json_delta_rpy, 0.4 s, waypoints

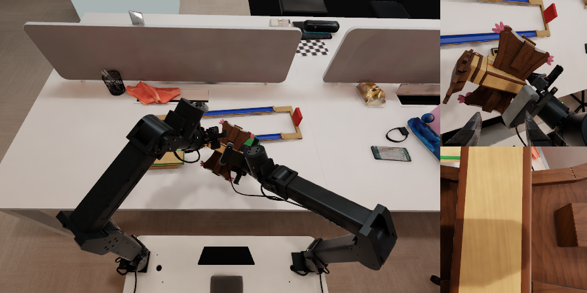R 338 -34 177, 72 39 -57, 69 -42 59, 31. L 293 58 327, 46 -44 -77, -10 -89 45, 43. Camera -93 41 915, 53 -2 -85, 0 -100 2

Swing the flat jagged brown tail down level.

{"right": {"position": {"x": 12.9, "y": -6.3, "z": 17.2}, "rotation": {"roll": 4.5, "pitch": -6.5, "yaw": -7.5}, "grip": 0.00}, "left": {"position": {"x": 1.8, "y": 1.1, "z": 0.9}, "rotation": {"roll": 0.2, "pitch": -0.5, "yaw": 0.4}}}
